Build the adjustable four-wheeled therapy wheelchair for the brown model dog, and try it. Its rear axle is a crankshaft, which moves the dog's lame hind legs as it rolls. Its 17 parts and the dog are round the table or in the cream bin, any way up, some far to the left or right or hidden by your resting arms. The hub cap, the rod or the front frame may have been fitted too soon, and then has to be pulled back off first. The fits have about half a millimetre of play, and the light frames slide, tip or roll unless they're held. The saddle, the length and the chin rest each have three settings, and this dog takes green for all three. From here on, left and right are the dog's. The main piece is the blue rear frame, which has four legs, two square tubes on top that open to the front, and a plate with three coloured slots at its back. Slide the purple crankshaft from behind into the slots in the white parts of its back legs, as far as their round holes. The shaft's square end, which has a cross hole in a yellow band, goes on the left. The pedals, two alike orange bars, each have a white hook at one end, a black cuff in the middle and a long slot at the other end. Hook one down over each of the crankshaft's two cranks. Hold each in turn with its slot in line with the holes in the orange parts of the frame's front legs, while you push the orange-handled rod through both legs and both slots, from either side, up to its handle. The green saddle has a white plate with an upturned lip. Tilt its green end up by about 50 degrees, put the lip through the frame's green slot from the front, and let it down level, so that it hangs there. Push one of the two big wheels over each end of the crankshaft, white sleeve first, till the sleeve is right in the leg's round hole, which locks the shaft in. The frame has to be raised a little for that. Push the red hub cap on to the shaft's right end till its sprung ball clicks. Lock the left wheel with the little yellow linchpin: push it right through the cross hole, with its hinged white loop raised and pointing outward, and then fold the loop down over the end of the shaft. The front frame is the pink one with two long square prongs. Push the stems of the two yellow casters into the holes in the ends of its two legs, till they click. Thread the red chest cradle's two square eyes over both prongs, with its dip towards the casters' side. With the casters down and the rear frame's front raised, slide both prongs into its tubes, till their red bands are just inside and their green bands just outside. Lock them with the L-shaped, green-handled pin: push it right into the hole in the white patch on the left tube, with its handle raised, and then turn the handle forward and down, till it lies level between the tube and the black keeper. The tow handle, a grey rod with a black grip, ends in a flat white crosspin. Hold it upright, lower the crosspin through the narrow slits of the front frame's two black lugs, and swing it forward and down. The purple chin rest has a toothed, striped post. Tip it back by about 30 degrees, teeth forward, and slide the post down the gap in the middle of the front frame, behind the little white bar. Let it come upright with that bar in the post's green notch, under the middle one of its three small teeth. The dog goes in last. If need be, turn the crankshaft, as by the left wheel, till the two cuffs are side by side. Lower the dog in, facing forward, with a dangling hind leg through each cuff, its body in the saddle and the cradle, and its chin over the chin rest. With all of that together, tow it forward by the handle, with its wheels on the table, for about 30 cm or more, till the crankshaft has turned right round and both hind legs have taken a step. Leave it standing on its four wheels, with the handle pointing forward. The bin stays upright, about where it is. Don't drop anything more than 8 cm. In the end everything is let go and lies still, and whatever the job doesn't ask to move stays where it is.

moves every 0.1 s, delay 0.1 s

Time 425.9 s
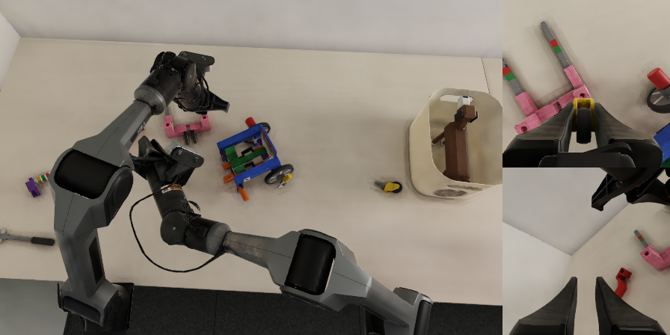C568 R440683337462523590555584501016 L470691365509597523596498472019

R513559511493518488500
R525547536497512484500
R529532547500507484500
R528522549502504485500
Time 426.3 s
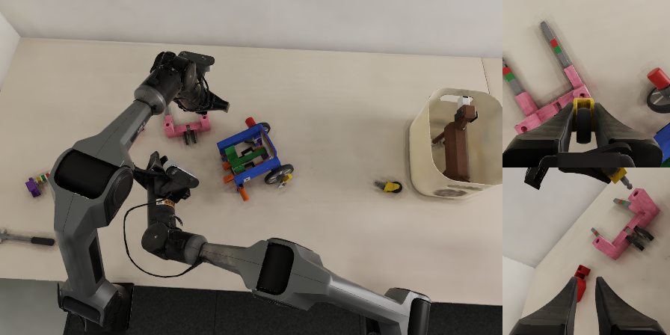C568 R447700344483532593565574487016 L470691365509597523596498472019

R520515535501502489500
R510511522501500492500
R500506510500498495500
R495503503500497498500
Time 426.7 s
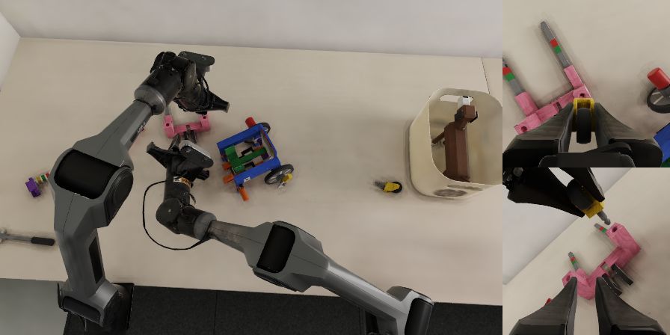C568 R456705355491533594572567483016 L470691365509597523596498472019

R492502499500496499500
R492502498500497500500
R492502498500497500500
R492502498500497500500
